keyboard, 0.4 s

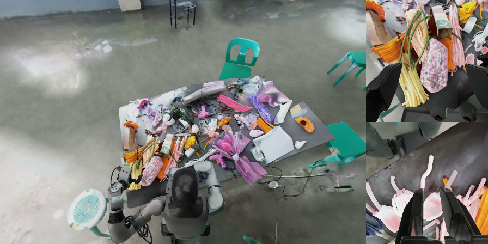R -51 1134 259, -2 99 -13, -96 2 27, 19. L -258 943 276, 31 60 73, 93 -3 -37, 82. Camera 1199, 0 84 54, 100 0 0

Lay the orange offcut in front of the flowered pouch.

R> a19 f8 w10 i4 q14 l2
